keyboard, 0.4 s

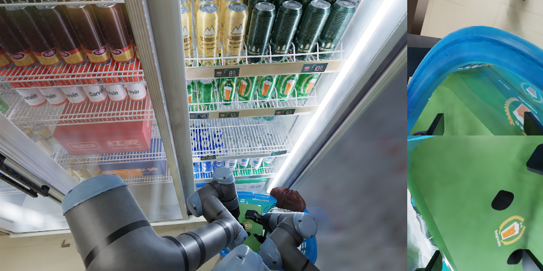R 225 974 256, -30 91 27, -83 -39 40, 87. L 133 971 211, 20 88 -43, -44 47 76, 87. Camera 890, 0 80 60, 100 0 0

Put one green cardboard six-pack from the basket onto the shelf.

R> a3 L> d4 w2
